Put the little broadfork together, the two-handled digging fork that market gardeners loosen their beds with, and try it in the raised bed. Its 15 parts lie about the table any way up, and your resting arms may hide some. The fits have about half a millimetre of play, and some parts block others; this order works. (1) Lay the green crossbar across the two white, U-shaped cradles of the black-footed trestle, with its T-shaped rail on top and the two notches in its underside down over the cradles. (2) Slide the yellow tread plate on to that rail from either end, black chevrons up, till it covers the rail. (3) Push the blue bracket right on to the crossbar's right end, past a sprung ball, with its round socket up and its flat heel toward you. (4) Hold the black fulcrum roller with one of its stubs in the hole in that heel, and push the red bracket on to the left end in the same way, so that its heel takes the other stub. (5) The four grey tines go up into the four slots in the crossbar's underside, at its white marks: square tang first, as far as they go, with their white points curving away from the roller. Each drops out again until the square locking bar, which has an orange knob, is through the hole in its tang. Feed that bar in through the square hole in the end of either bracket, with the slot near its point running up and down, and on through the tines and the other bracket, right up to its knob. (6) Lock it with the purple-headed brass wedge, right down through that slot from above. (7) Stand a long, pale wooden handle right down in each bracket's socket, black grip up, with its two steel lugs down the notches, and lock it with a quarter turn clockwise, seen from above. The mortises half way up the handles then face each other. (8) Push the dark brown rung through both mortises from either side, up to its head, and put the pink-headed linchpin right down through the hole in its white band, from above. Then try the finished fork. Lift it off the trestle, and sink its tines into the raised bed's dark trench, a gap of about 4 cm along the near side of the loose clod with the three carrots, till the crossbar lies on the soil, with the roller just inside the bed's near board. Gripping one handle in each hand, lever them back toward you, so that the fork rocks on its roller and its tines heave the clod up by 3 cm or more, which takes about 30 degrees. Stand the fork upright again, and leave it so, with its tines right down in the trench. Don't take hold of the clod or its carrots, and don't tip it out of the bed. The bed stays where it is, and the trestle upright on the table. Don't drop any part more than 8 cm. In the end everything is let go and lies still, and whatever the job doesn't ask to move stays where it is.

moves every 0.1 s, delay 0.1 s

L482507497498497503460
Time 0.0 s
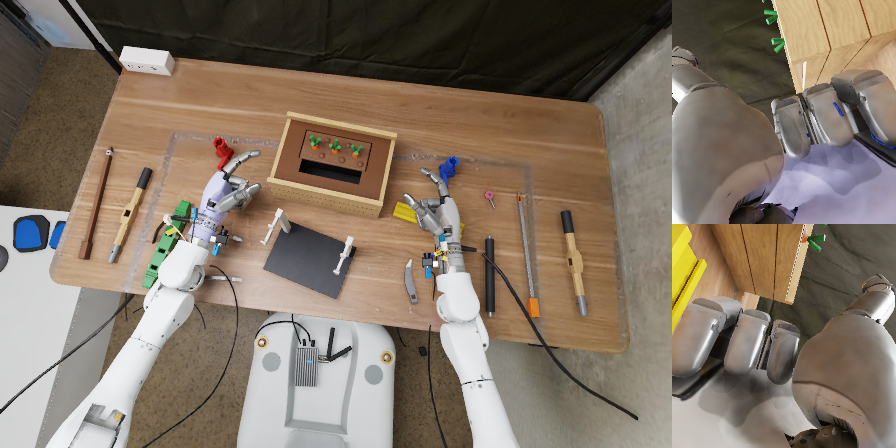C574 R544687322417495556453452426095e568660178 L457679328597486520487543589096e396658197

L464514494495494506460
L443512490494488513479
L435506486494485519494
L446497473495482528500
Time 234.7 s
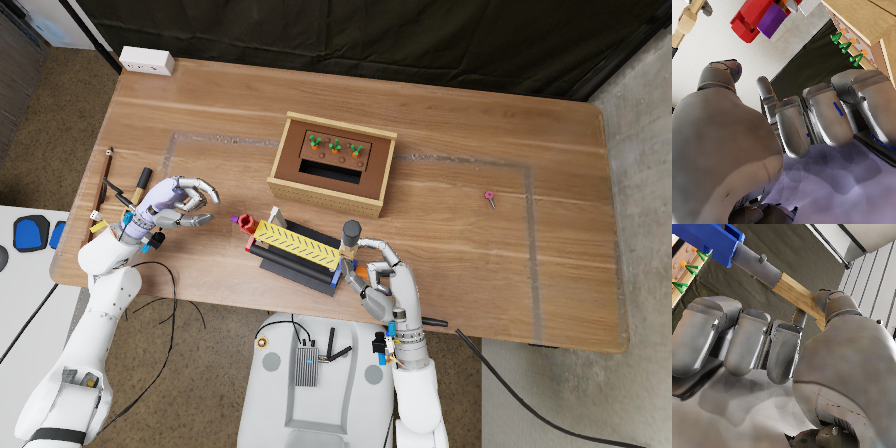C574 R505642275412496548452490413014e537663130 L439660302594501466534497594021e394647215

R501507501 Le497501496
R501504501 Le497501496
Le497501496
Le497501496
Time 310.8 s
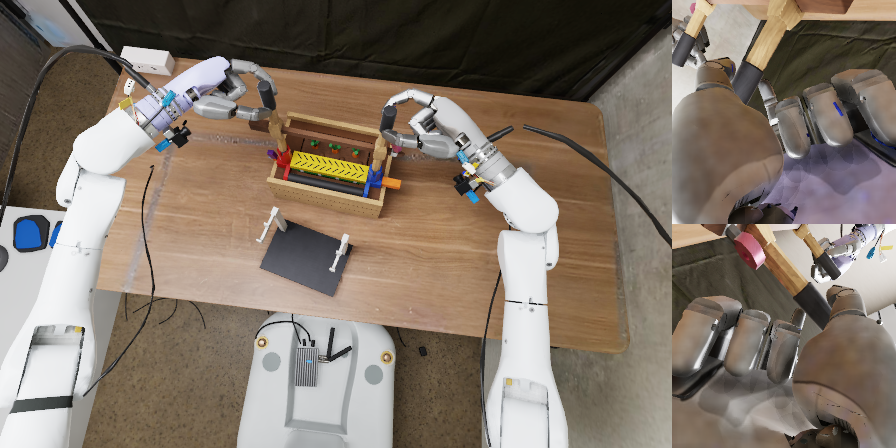C574 R523631330403524501498497400032e570643209 L470632343584551483518503598031e396632231

hold
R505499498 L495496501
R509498496 L491493502
R512497496 L488491503
R512498495 L488491503
R516497493 L484490503
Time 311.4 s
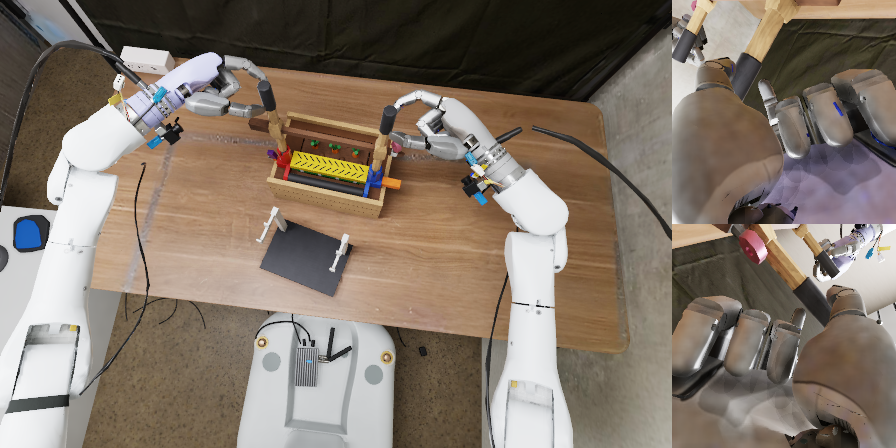C574 R526629329403524501498497400032e572643208 L467630343584551483518503598031e395631232

R518497492 L482488504
R517497494 L483488504
R509498496 L490492503
R507499497 L492494502
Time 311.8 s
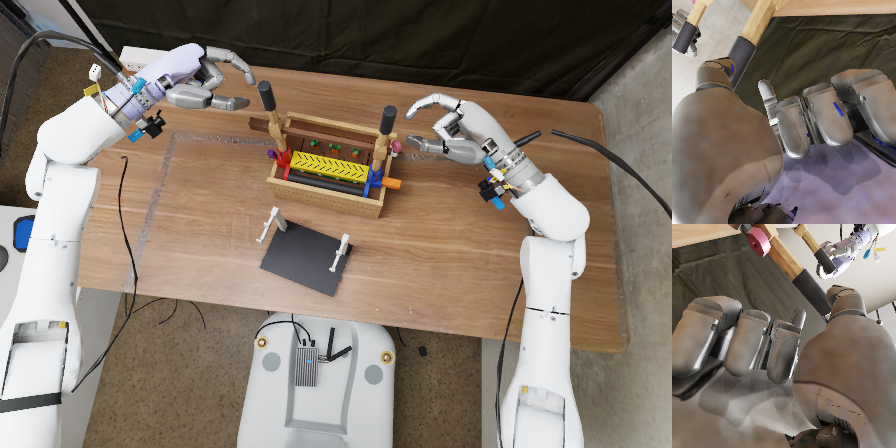C574 R532628326403524501498497400032e574642207 L461626344584551483518503598031e394628233

R507499496 L492495502
R509499497 L492494502
R508499497 L493494502
R507499497 L493494501
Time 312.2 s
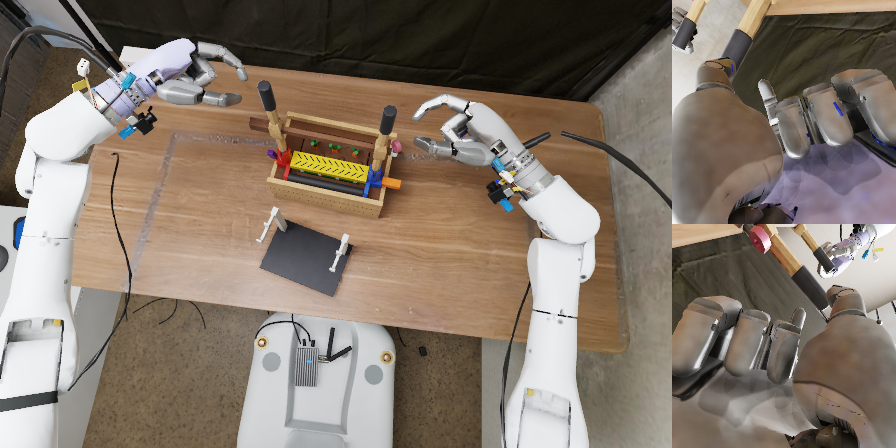C574 R535627325403524501498497400032e576642206 L458625345584551483518503598031e394627233

R507499497 L493494502
R506499497 L493495502
R504500498 L495496501
L498498501
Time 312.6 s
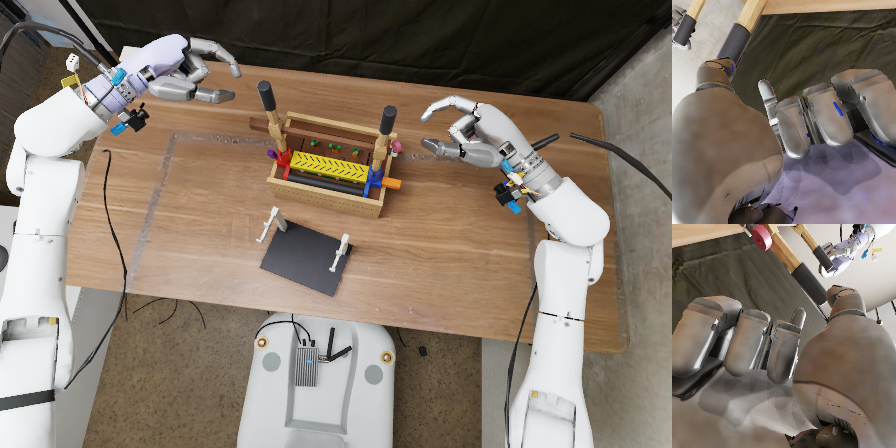C574 R538626324403524501498497400032e577642205 L456623345584551483518503598031e393625234

L499499500
hold
hold
hold
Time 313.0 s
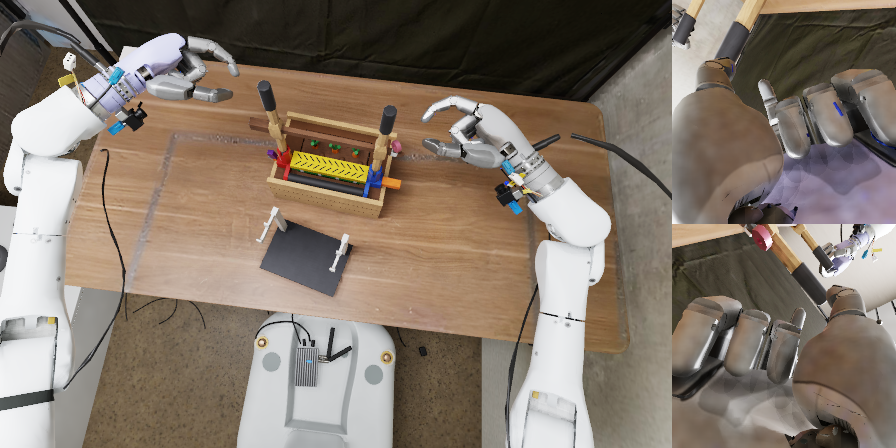C574 R538626324403524501498497400032e577642205 L456623346584551483518503598031e393625234

hold
hold
hold
hold
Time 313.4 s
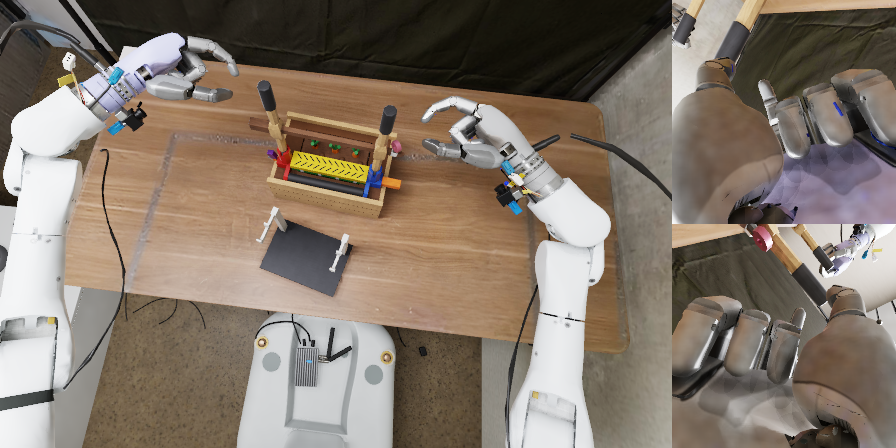C574 R538627323403524501498497400032e577642205 L455623346584551483518503598031e393625234

hold
hold
hold
hold
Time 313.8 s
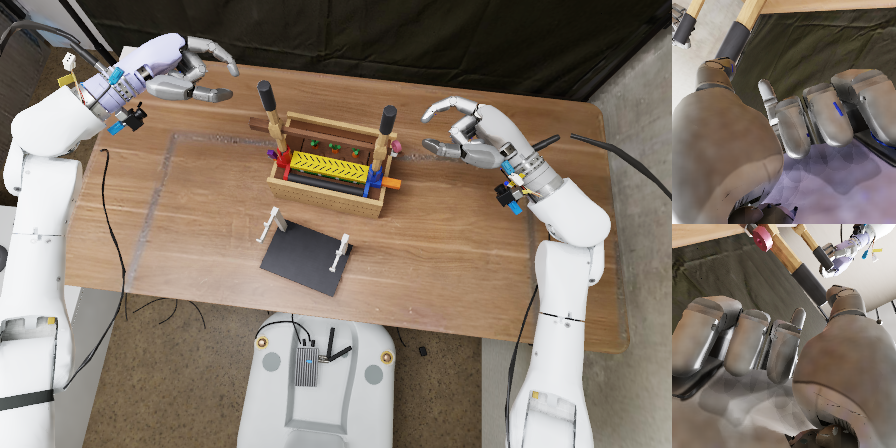C574 R538627323403524501498497400032e577642205 L456623346584551483518503598031e393625234

hold
hold
hold
hold
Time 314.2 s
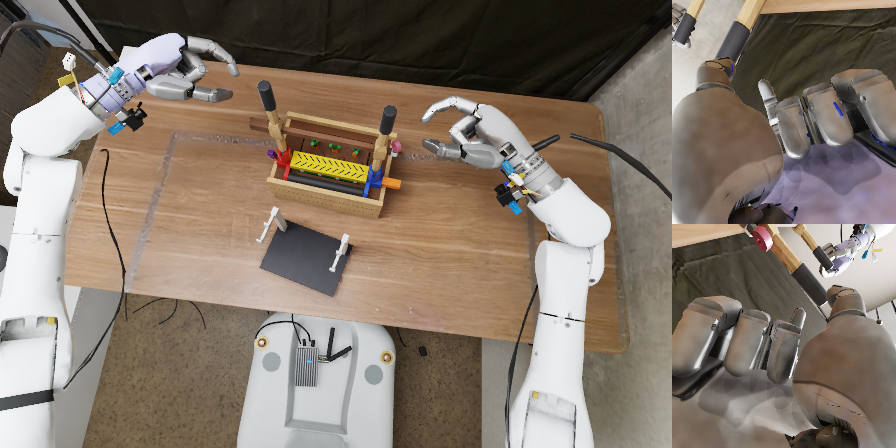C574 R538627323403524501498497400032e577642205 L456623346584551483518503598031e393625234

done
